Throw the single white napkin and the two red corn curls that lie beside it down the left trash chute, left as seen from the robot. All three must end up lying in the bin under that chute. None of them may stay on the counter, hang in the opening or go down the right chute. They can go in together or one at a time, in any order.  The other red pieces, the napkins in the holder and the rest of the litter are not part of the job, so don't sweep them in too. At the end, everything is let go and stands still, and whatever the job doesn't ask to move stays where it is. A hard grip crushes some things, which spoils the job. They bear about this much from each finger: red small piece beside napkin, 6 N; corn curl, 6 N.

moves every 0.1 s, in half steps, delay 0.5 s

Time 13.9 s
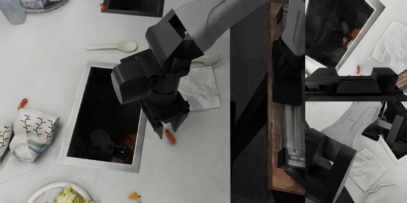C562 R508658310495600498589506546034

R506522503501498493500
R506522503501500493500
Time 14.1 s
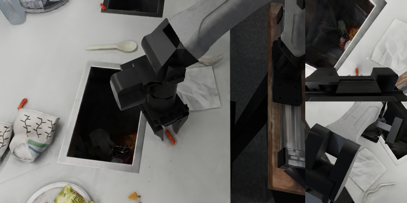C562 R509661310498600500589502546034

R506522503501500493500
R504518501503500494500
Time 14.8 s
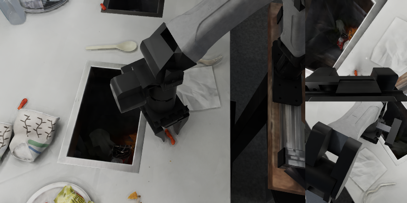C562 R509663311500600501589499546034

R500500500500500500474
R500500500500500500487
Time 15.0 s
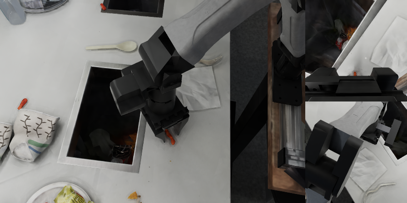C562 R510664311501600501589498546034

hold
hold
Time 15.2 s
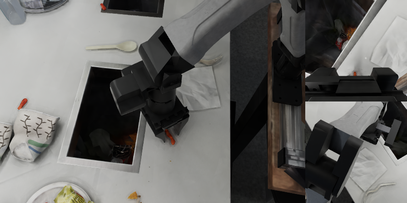C562 R510664311501600501589498546034

hold
hold
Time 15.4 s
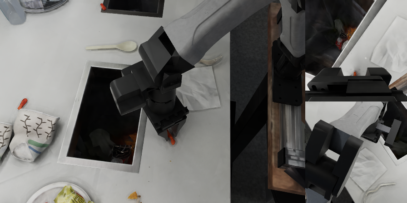C562 R510664311501600501589498546006

hold
R496484502499494501500
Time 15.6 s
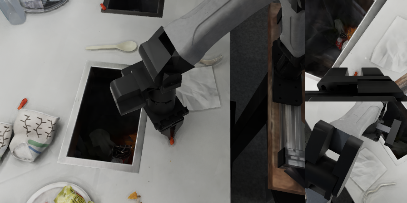C562 R510664311501600501589498546006

R493468502499486504500
R461450513499472513500
R429430525500460518500
R397434540500452524500
R388456556503448521500
R397486564507444517500
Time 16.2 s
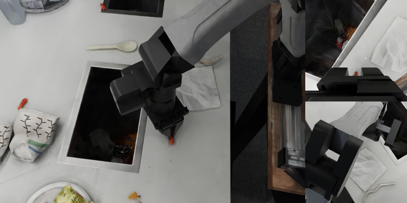C562 R510664311501600501588498547006

R404502562509440514500
R418504553509444514500
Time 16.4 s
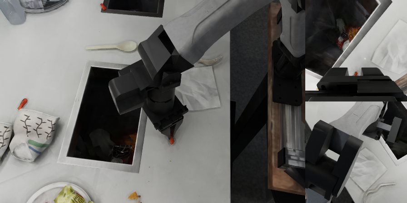C562 R506660310497600499584503554006

R423498544506448514500
R448492531503460511500
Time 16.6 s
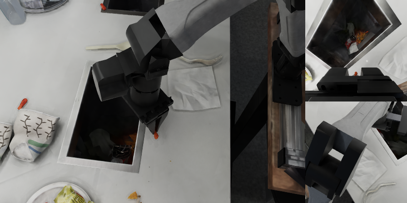C562 R491655315486599496575513564006

R466488520503470508500
R488488511500480503500
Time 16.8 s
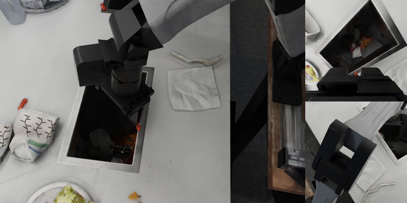C562 R483657319483598496566515574006

R493488502499488501500
R496488499499492501500
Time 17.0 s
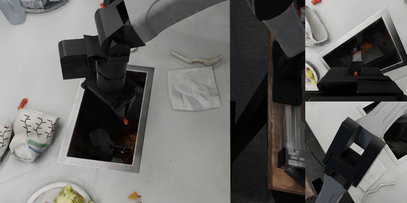C562 R477658323480598495557516581006

R496488499
R496488499
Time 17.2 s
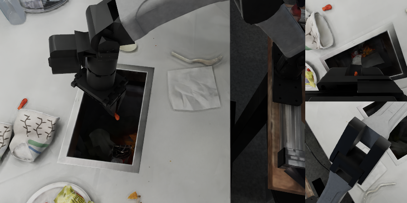C562 R475658325478598495552516584006

R496488499
R499490499
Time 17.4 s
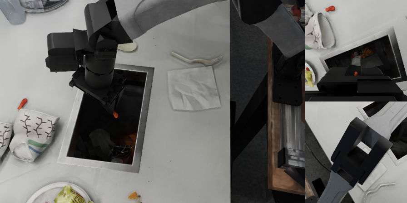C562 R474658325478597495549515586006

R503494500
R506498503
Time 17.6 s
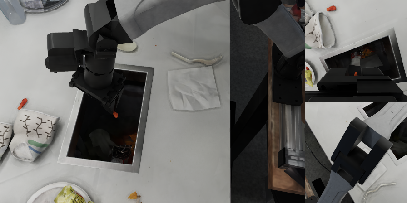C562 R474658325478597495548515586006

R506500503
R503500503
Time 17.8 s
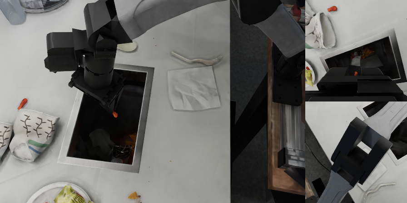C562 R473658325477597495548516586006

hold
hold
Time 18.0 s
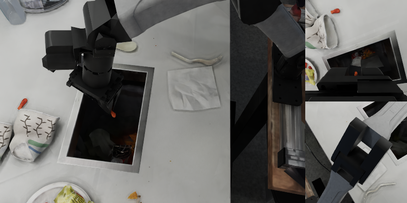C562 R473657324476597494547517587006

hold
hold
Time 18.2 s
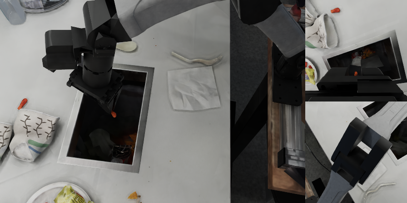C562 R473657324477597494547517587006

R500498500500500500528
R499496499500500500528
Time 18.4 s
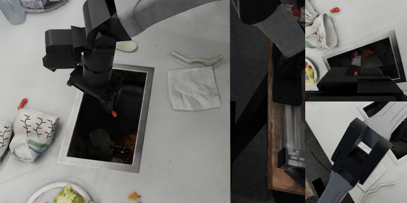C562 R473657325478597494547517587006

R526492501501492499517
R551488503505482497500
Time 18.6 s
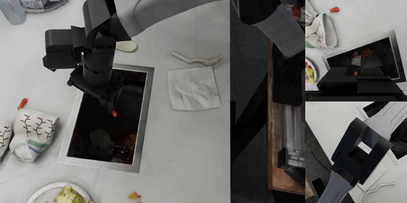C562 R473657325478597494547516587006

R602484509508464494500
R636464510510448498500
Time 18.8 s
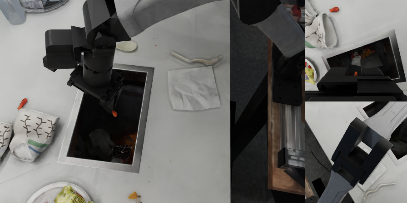C562 R473657325478597494547516587027

R646444508509438505500
R639438498506432514500
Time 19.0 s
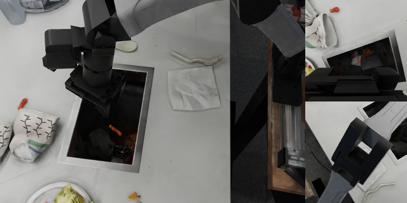C562 R473657325478597494547516587034

R617458495505436515500
R605482500505442512500
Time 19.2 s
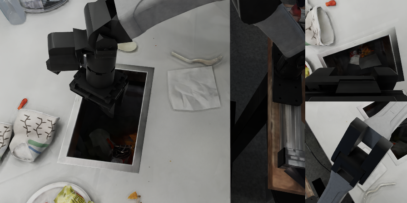C562 R481660327485599495543511589034

R560500502503458511500
R527508503502470513500
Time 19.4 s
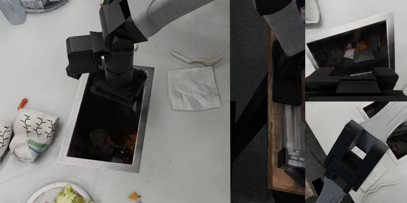C562 R495658329492600496531506595034

R497504497499482516500
R490498496498490517500
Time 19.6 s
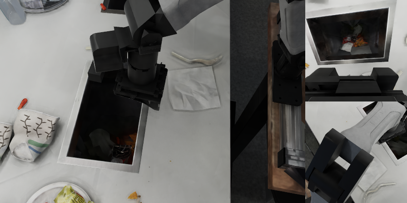C562 R507653329492600496515505599034

R490492493498494517500
R490492493499494516500
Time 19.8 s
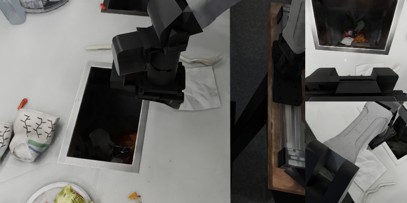C562 R516653329495600496503504600034

R493490493499496516500
R494490495499496516500
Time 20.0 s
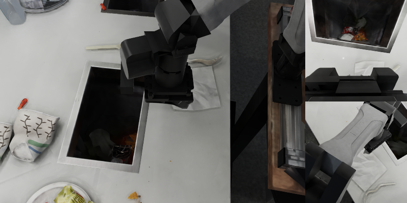C562 R517655330495600496498504600034

R493490496499498513500
R493494499500498508500
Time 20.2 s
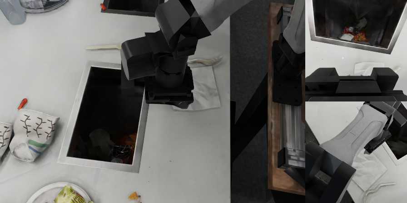C562 R516655330494600496497504600034

R493500502
R499504504
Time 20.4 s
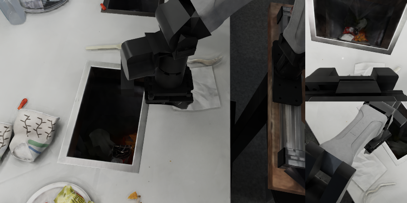C562 R516655329493600495496504600034

R502502504
R503502503
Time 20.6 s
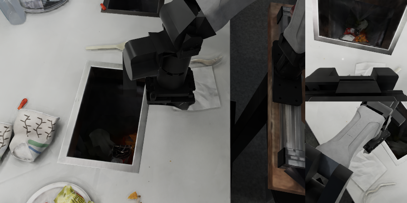C562 R516654328490599494495505600034

R503502503
R504502501
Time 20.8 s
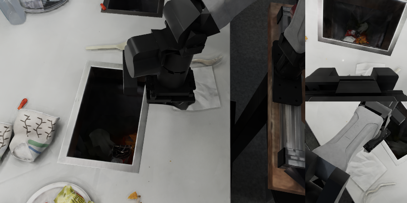C562 R515654328488599494495505600034

R504502501
R504502501
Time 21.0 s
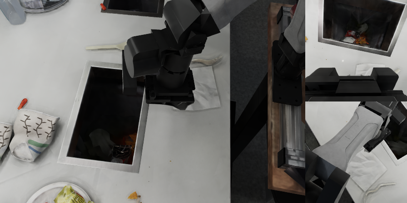C562 R515654328487599494494505600034

R504502501
hold
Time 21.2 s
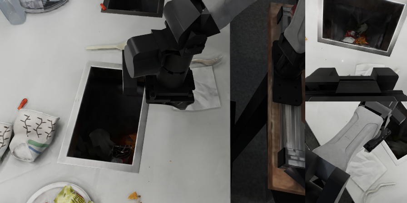C562 R515654328487599495494505600034

hold
R506520503502502491500
R509540505503504484500
R515558508507506477500
R517572508508508473500
R515558508506508478500
R509538505503508484500
R503520503502508491500
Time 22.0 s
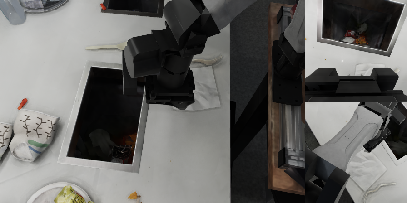C562 R515655329490599496494504600034

R500514500500508494500
R500512500501506496500
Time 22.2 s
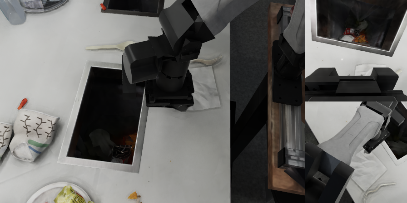C562 R517660329495600498495502600034

R500510500501506496500
R500510500501506496500
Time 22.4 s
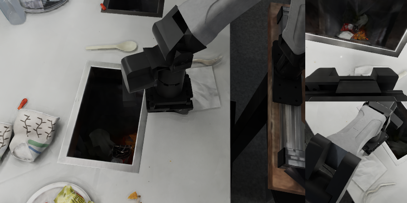C562 R518663330499600499495501600034

R499510501501508496500
R499510501501506496500
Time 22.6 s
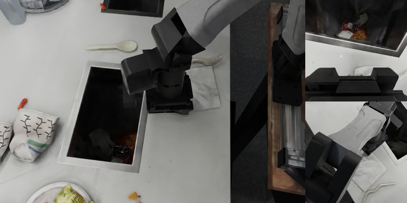C562 R518663330499600499495501600034

R499506499
R499506499
R499504499
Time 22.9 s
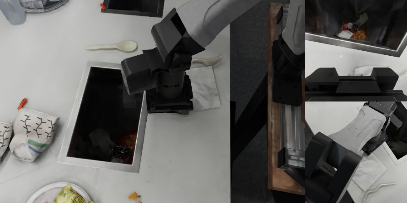C562 R518663329500600499496501600034

hold
hold
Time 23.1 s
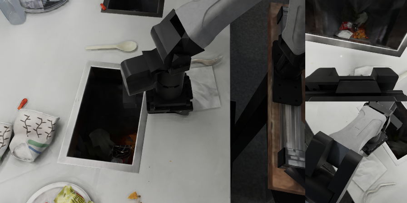C562 R518663329500600500497500600034

hold
R500502500497500500466
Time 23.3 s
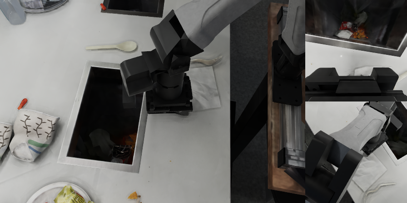C562 R518664329501600500497500600034

R500502500497500500466
R498502496496500502481
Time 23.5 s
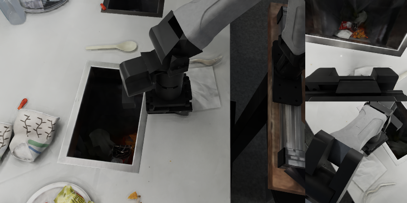C562 R518664329501600500498500600034

R499506499499498501494
R497504500499498501494
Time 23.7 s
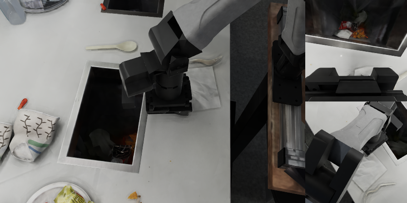C562 R518664330502600501498499600027

R497504500499498501494
R490478499498498509494
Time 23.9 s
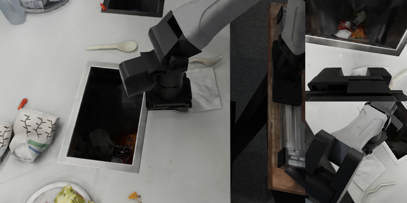C562 R518663330502600500499500600007

R482450500494498516494
R449406497487508529494
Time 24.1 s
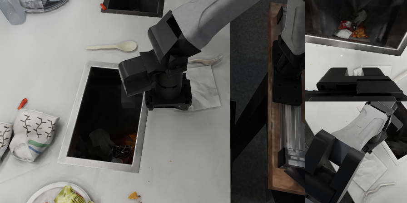C562 R518664330502600500499500600007

R416364495481518542494
R372342490473538551494
R355336485467554551494
R355370485467564537494
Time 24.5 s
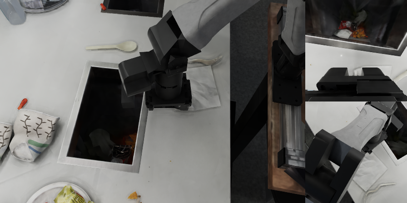C562 R518663330502600500499500600007

R358406485467568522494
R359470481471570506494
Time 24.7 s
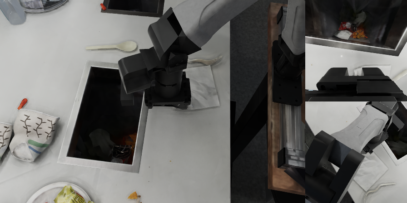C562 R514660330496600498502502600007

R369522482472572489494
R414562485478566480494
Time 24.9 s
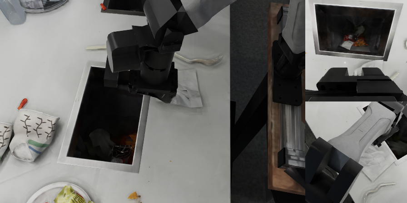C562 R500649330479598493513510599007

R450574487480562480494
R488546492486548485494
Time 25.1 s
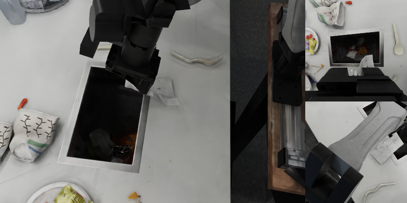C562 R486640330466593490527520594007

R491514492491534495494
R493492496494522500494
